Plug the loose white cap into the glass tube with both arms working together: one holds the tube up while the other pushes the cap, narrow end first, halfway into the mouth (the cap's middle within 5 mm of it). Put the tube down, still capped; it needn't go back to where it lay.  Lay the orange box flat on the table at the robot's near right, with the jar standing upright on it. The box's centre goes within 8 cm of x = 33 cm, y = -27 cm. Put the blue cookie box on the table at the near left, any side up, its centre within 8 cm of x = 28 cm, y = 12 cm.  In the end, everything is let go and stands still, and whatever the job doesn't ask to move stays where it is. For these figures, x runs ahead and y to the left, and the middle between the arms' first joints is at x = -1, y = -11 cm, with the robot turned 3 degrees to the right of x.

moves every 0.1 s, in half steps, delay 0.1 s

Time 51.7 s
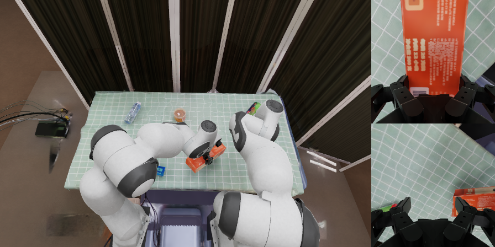C559 R585732371497600506413500451078e545625264 L527768357500600498559498419077e458629304

R567476492488516499500 L530552512506498499490
R577472494488518499500 L526558517506496499490
R558478492491514500500 L522544518506496499490
R554478492491512500500 L520534519506496499490
R547480491491512500500 L520522519506496499490
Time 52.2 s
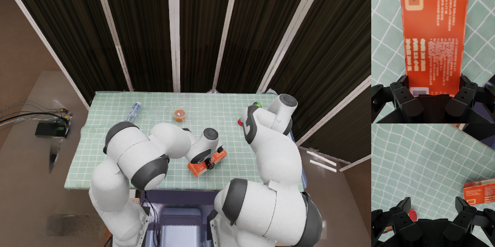C559 R598729374499600504409501459078e548624270 L529779356500600498559499419077e464633309

R544480490491512500500 L519512522505496497490
R539482488491510500500 L517508523505496497490
R533484486491508500500 L515504522505496497490
R525486483492508502500 L515502522505496497490
R518486482492506502500 L515500522505496497490
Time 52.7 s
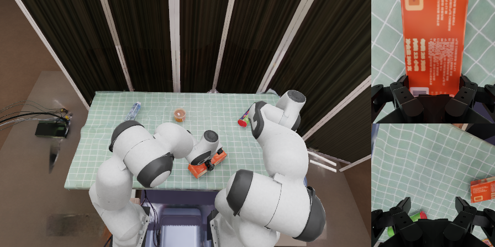C559 R606727375501600503406502465078e551623274 L530783355500600498559498419077e467636312

R511488481492504502500 L515498522505496497490
R504490480492502502500 L515500522506496499490
R497492479493502503500 L513504523506496499490
R494492478493502503500 L513508523506496499490
R493492477495502503500 L512508521505496497490
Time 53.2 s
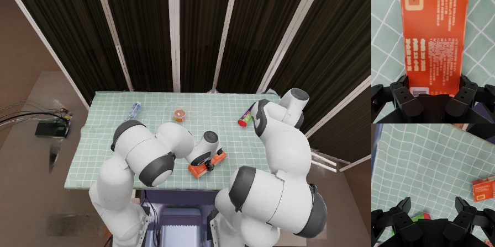C559 R608726376501600502406502466078e552623275 L530785356500600498559499419077e468636312

R493492477495500503500 L512506521
R495492480 L512504521
R495492485 L511502519
R493492490 L511500519
R493494495 L511500519
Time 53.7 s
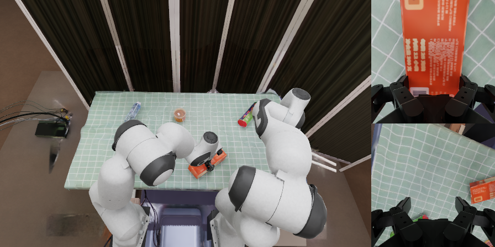C559 R608726374500600499406500467078e552623275 L530785356500600499559499419077e469637313

R494496496 L509500520
R496500497 L508500516
R498504496 L505500511
R498506496 L503500505
R499506498
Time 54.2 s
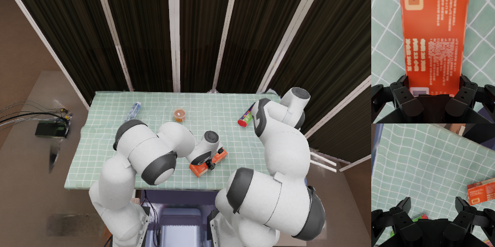C559 R608725373500600499406500467078e551623274 L532785358501600500560500420077e469637314

R499504498
hold
hold
hold
hold
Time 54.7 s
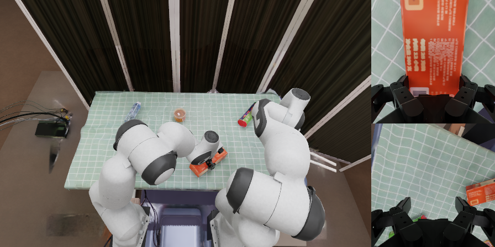C559 R608725373500600499406499466078e551623274 L532785358501600500560500420077e469638314

hold
hold
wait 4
L499500498500500500514
L500498500500500500508
L500496500500500500508
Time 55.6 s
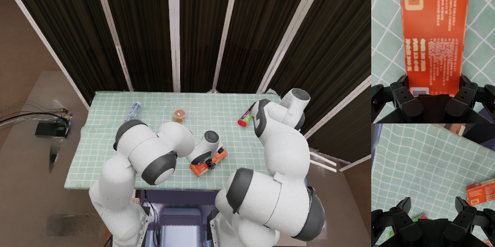C559 R608725373500600500406500466078e551623274 L532785358501600500560500420082e469638314

L499492498
L499480498
L498468496
L497422499
L495376498
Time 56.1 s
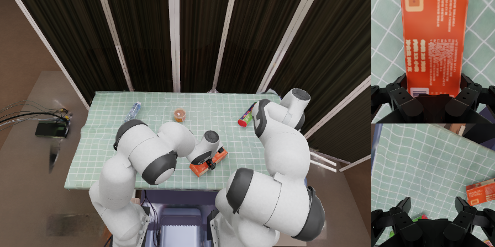C559 R608725373500600500406500466078e551623274 L533784359502600501560500420085e467636313

L474352524497494504500
L454348547497488504500
L435390562495482503500
L425436567495480503500
L426472562492482502500
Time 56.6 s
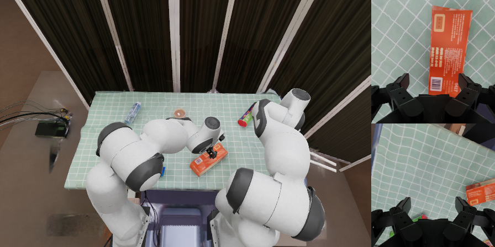C559 R608725373500600500406500466078e551623274 L528763371501600504567502426085e459631307

L447492537490490503500
L453496536489490501500
L458498542489490501500
L453498556489488501500
L461498543489492501500
